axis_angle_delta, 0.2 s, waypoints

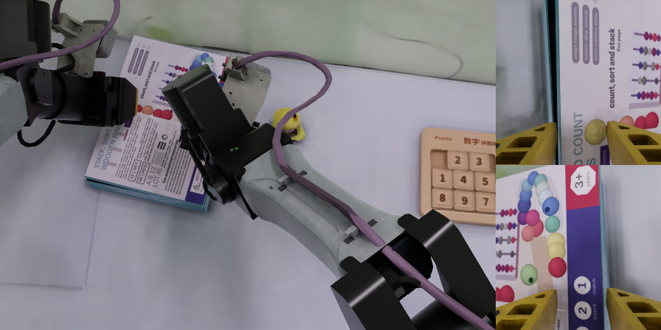R 396 79 53, 57 20 -80, -12 -94 -32, 34. L 415 220 55, 41 -37 -84, -13 -93 34, 35. Camera 56 -2 817, 35 4 -94, 11 -99 0

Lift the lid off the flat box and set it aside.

right position: 0.0 2.1 1.5; rotation: 0.82 -0.19 0.53 4.8; gripper: 3.4
left position: -0.5 -1.6 0.6; rotation: -0.66 0.33 -0.68 3.7; gripper: 3.4
